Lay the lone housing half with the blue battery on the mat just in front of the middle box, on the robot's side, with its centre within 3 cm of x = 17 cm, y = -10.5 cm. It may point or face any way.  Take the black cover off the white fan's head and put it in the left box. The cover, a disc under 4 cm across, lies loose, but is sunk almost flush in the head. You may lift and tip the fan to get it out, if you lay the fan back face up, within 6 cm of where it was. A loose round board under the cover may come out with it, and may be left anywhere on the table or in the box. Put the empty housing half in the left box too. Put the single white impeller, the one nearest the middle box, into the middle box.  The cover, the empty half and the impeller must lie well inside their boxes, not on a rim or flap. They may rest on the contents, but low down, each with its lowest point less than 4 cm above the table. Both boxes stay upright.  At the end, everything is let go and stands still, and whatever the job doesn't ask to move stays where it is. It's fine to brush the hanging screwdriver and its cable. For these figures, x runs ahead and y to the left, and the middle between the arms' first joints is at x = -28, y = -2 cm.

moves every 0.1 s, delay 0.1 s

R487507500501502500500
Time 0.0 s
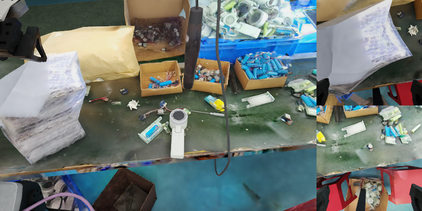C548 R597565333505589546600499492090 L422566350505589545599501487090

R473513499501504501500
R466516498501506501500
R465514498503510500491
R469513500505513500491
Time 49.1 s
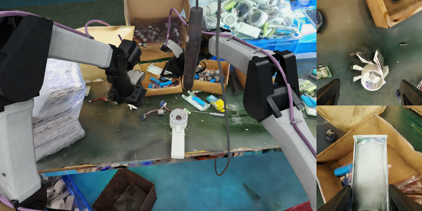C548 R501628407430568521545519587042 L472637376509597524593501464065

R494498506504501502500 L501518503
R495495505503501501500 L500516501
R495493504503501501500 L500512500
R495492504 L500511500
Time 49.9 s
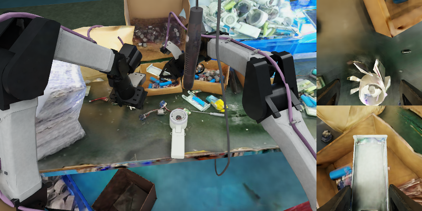C548 R500629409429567523545517587042 L472640377509596525593501463063

R499494502 L500502500
R500495502 L500502500
R501496501
R501496501 L500502500
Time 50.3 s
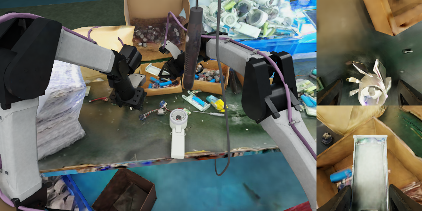C548 R499629409429566524545517588042 L472641377510597524593500462060

R501496501
R501496501500500500514 L500502500500500500495
R501496501500500500510 L500502500500499500495
R501496500500500500505 L500502499500499500494
R501501499 L500502498499500501494
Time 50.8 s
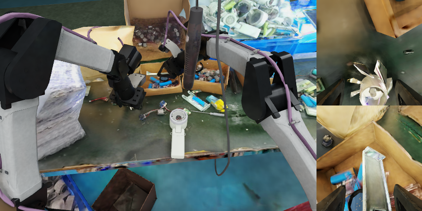C548 R498627410429566525545516588053 L472641378510596525593500462055

R502504498 L500502498499500500494
R502504498 L500502498499500501494
R502503499 L500502497499500501494
R501502499 L500502497499500501494
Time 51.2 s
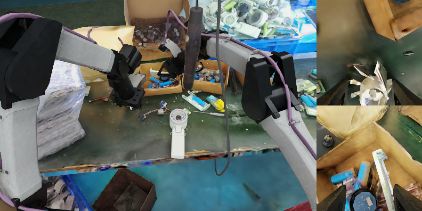C548 R499628409429566524545516588052 L472641378510596525593500462047

L500502497499500501494
L500502497499500501495
L500502497499500501495
R503491499 L501488495499500501507
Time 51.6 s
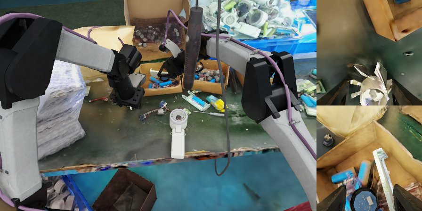C548 R499628409429566524545517588052 L472641378510596525593500462045

R505480497 L502474492
R512471493 L502463491
R516461491 L502452493
R517458491503499501500 L504453498504499498500
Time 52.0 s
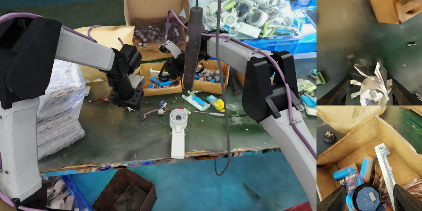C548 R500628407430568522546519587052 L471640375507598520593501463045

R515458496505499502500 L506458503506499497500
R510466496506498503500 L507468503506500498500
R506476495504497502500 L506475503505500498500
R504481495504497502500 L507476504505500498500
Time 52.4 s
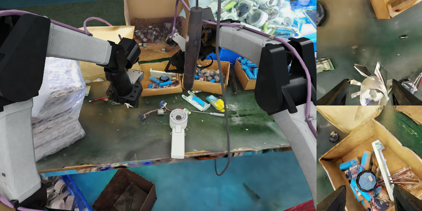C548 R506621406431568524548519586052 L471635374507598519593500463045

R503479496504497503500 L507475505506500498500
R504477494504497503500 L506477506506500498500
R502474496505497503500 L505482505505500498500
R500473499506497504500 L501491504
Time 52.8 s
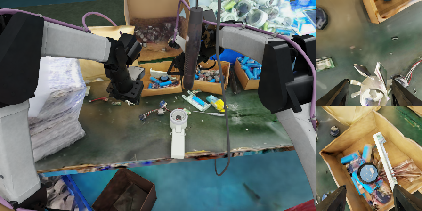C548 R508622404432570522548520586052 L472630375509597523593500463045

R499473501506497504500
R498477500506497504500 L498503500
R497479499505497503500 L498503500
R497479499505497503500 L498503500
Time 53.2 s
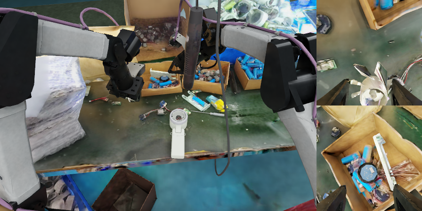C548 R508620404431569522547519586052 L473628376510596524593500463045

R497479500505498503500 L499503500
R498484501504498502500 L499503500
R499493500 L499503500
R500501500 L499503500
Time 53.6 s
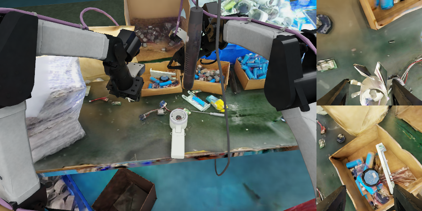C548 R508614404429566524545516588052 L473628376510596524593500463045

R500505500 L499503499
R500505501 L499503499
R500504501 L499503500
R500504501 L499503499
R500504501 L500503499
R500504500 L500503499
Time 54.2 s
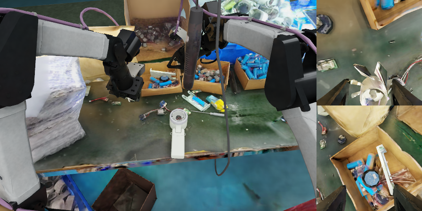C548 R508614404428565524544516588052 L473628376510596525593500463045

R501506500 L500503499
R501507499 L499503499
R501507499 L499503499
R501506499 L500502500
R501506499
R501506499
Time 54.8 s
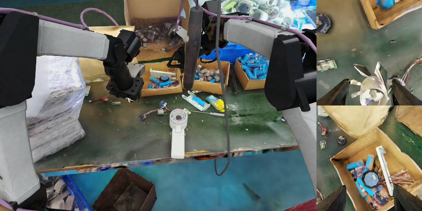C548 R507613404428565525544516588052 L473629376509597524593500463045

R501506500
R501506500
R500505500
R500502500
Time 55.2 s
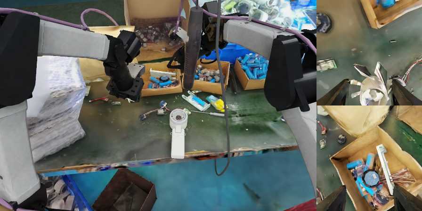C548 R508614404429566524544516588052 L473629375509597524593500463045

hold
hold
hold
R514495496500503498500 L507490498501501499500
R528491491499506497500 L515479496503503498500
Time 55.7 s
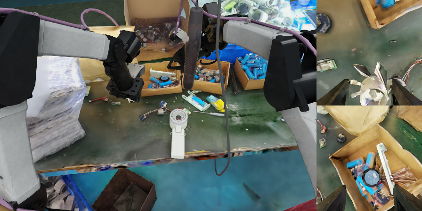C548 R508615404429566523544517588052 L473629376509597524593500463045

R534488489499508496500 L519474495504504498500
R539472491503509496500 L531473500507506496500
R538458494508510496500 L539473506510507494500
R539457491508510496500 L545474511513508492500
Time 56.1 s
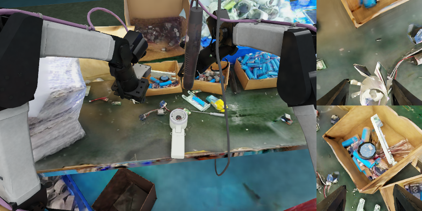C548 R519620399434572523552521583052 L478628373511596524591500458045

R540462489507510495500 L545476520513509490500
R541469488506510495500 L543478528512511489500
R542476487505511495500 L542480534510512488500
R541479484505511495500 L542485535508514488500
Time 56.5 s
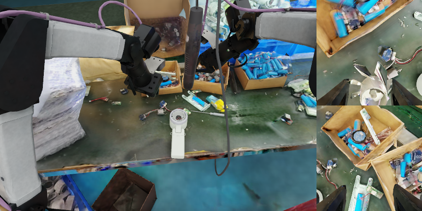C548 R531612394441575530560517578052 L491623378520592533587499450045

R539479484505511495500 L541488533507515489500
R538478484506512495500 L541488533507515489500
R528479489506509497500 L533487525506512491500
R529480487506509497500 L534487524506513490500
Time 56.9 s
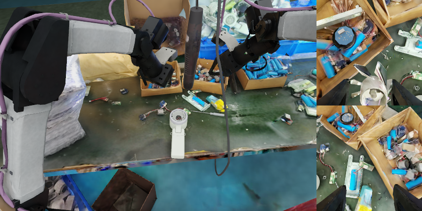C548 R544611388448578536569513571052 L502621388532588535580495440045

R531482486505510496500 L536487524506514489500
R536484480504511496500 L541486529507516488500
R528483486505508497500 L531489522506513490500
R528483486506509497500 L532489519505513492500
